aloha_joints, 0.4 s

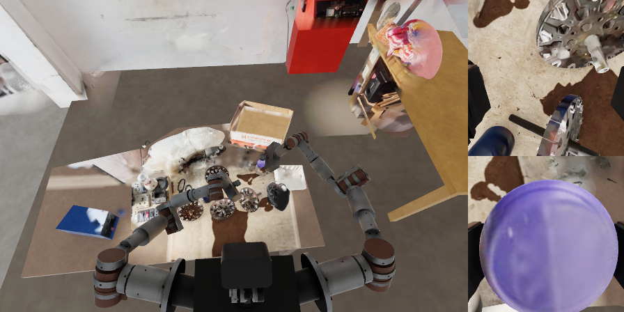R joints -36 69 50 -59 63 81 -49, 587 -152 99, 8 40 -91, 99 -16 1, 67. L joints -127 -97 148 -102 -26 104 -22, 409 19 162, 16 -29 -94, -87 -49 1, 72. Camera -33 14 1336, 48 0 -88, -4 -100 -2
[-2.216, -1.697, 2.584, -1.778, -0.445, 1.818, -0.388, 1.00, -0.621, 1.203, 0.875, -1.036, 1.095, 1.413, -0.861, 0.93]

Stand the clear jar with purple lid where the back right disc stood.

[-2.216, -1.697, 2.584, -1.778, -0.445, 1.818, -0.388, 1.00, -0.558, 1.285, 0.868, -0.997, 1.062, 1.441, -0.809, 0.88]
